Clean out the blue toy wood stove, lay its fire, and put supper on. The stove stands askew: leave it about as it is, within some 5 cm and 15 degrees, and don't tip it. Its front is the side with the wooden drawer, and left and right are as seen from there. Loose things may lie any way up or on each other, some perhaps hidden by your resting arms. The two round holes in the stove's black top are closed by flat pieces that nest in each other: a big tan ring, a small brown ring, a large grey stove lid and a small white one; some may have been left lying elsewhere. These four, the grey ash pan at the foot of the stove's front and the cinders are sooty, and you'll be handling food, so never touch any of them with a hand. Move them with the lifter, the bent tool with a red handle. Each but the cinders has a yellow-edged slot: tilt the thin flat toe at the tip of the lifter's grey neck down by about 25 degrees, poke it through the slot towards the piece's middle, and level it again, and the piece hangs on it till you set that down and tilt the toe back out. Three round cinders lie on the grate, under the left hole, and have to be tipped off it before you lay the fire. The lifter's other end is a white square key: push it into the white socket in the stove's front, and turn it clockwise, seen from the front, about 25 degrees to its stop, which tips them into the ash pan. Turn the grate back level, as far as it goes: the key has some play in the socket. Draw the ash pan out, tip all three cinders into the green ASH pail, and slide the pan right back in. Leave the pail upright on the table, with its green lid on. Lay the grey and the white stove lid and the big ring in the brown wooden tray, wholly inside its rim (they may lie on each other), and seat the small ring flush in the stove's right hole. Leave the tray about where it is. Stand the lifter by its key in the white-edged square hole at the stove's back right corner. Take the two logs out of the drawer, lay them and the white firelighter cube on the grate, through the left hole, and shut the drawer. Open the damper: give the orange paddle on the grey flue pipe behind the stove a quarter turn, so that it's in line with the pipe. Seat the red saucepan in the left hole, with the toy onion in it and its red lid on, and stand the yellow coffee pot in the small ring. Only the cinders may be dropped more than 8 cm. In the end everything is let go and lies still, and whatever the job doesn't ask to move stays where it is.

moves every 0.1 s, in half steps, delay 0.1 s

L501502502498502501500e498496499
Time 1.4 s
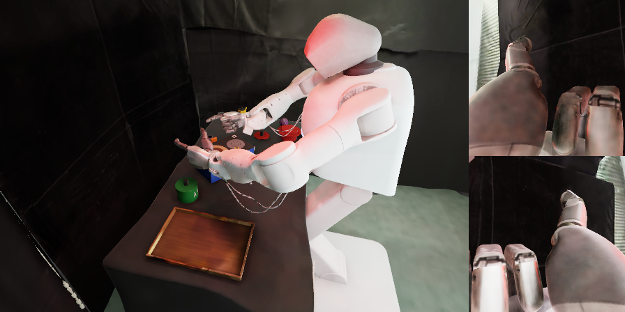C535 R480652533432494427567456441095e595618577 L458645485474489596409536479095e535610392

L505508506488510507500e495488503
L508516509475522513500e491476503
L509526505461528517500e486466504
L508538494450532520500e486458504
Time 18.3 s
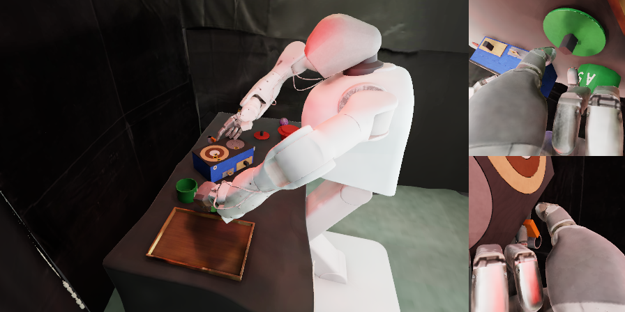C535 R482669525437548439504424436029e574586568 L481685439507586550402497519029e541590373

R499482502
R499480502
R501482502
R502482501
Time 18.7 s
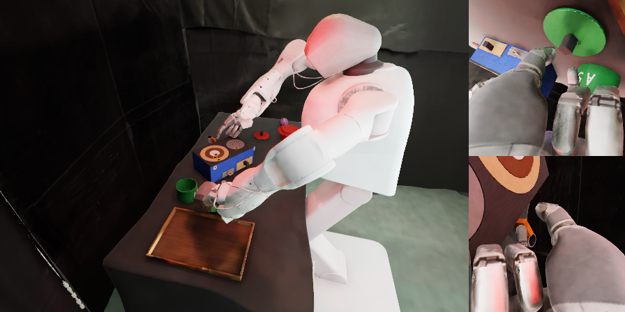C535 R482666525437548439504424436029e575584569 L481685439507586550402497519029e541590373

R500480500e498474493
R499488502e496480493
R498496499
hold
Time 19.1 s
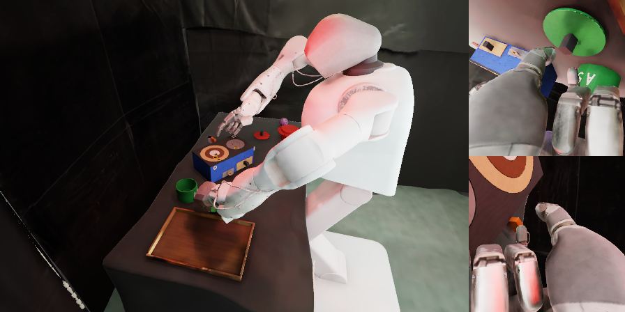C535 R482663526437548439504424436029e575580568 L481685439507586550402497519029e541590373

hold
R500498500e500498500
R499496504503496503500e503500503
R498492508506492508500e506502508
R497488510509488511500e511502512
R498486512510484514500e514502515
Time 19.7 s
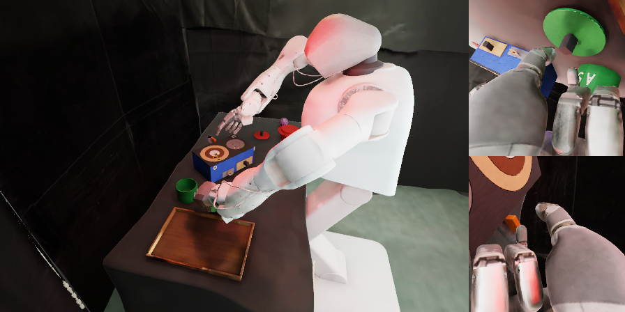C535 R482661526437548438510426433029e576580569 L481685439507586550402497519029e541590373

R500484513511480518500e518502518
R502484515513478519500e521504521
R506482514515476519500e523504522
R513482512516472522500e526504525
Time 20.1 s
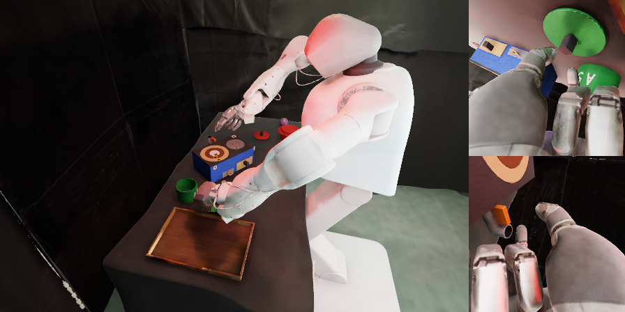C535 R482658529442546433531436430029e580581573 L481685439507586550402497519030e541590373

R518486510519470520500e528506525
R522488509519468518500e530506524
R529490507519466518500e532506524
R536496507519466518500e532506524
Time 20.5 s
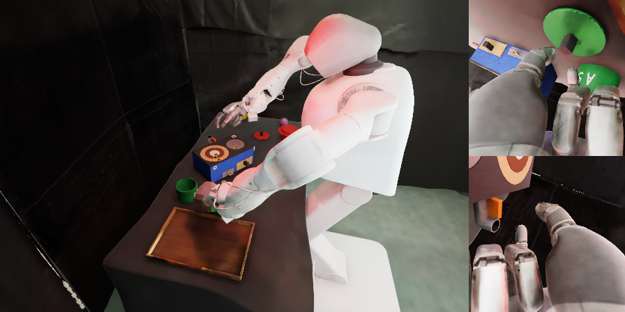C535 R486654531452548426557454432029e586582579 L481685439507586550402497519030e541590373

R541500504520466517500e533506523
R545504503521468515500e533506521
R549510504521468513500e533506521
R551514505522468511500e532506518
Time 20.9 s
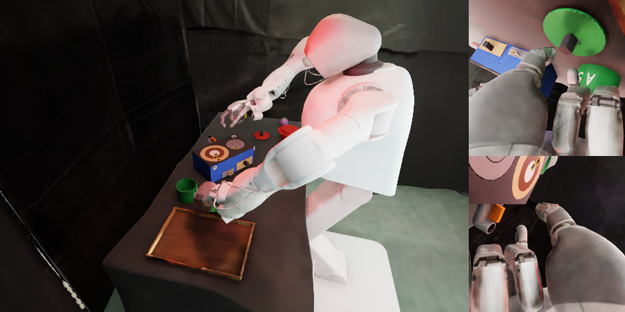C535 R495655531466555424579473445029e593583583 L481685439507586550402497519030e541590373

R548514506520470508500e531506516
R548516506519472508500e529506515
R546518508517476505500e528504513
R543518509516478503500e524504510
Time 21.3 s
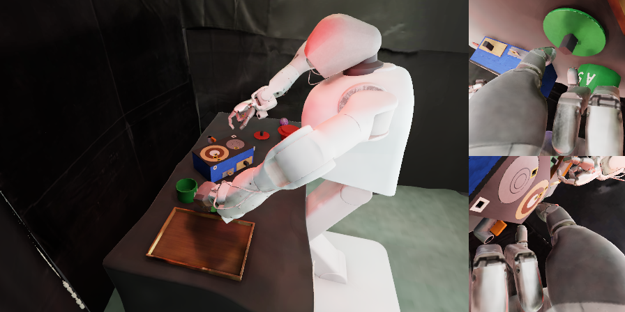C535 R506658532479565427591486461029e599584587 L481685439507586550402497519030e541590373

R538516507513482504500e520504508
R529512507510486503500e517504507
R522510505508490502500e511502504
R511506504504494501500e506502502
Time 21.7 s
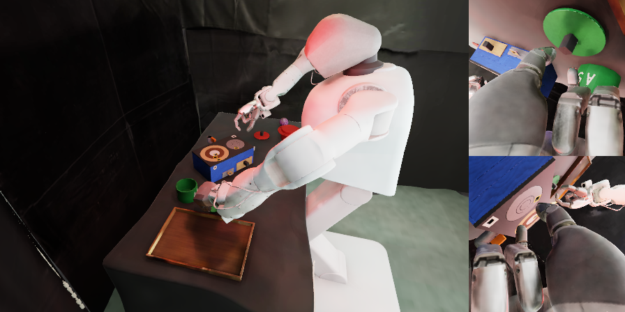C535 R514661533487571431596491472029e604585588 L481685439507586550402497519030e541590373

Re504502501
hold
hold
hold
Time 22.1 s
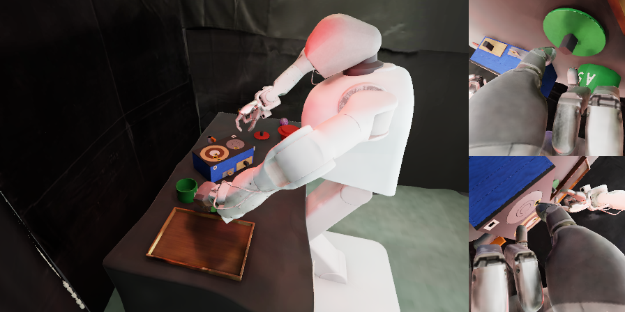C535 R515662534488572431596492474029e604585589 L481685439507586550402497519030e541590373

hold
R512512495504494499500e498500499
R540540485514478502500e492500498
R577570473522458503500e487500496
R605584471527446502500e483500493
R618582477525442501500e483500493
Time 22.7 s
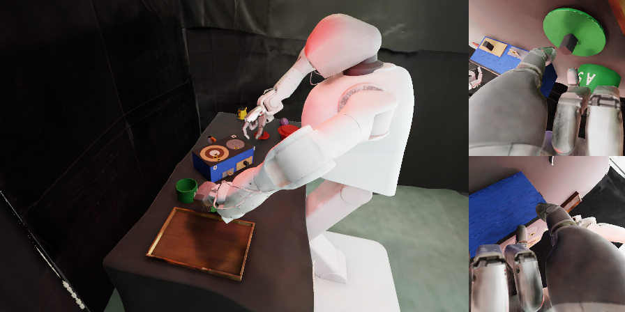C535 R527673530502580440600495497029e602586588 L481685439507586550402497519030e541590373

R606566488517448499500e485500493
R568540496509468499500e491502495
R524514497504488501500e496500499
R503502497
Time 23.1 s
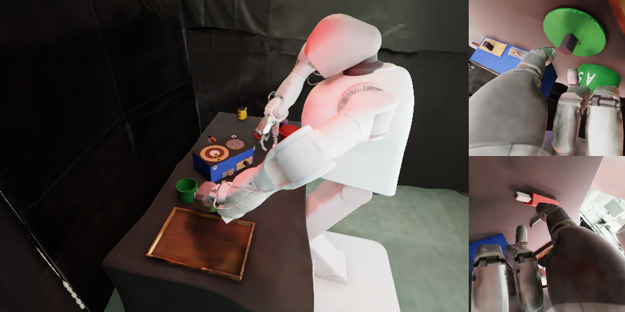C535 R546685528519586453596493527029e600586587 L481685439507586550402497519030e541590373

hold
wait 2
R501508498500502500490
R503518497500502500490
R504520495
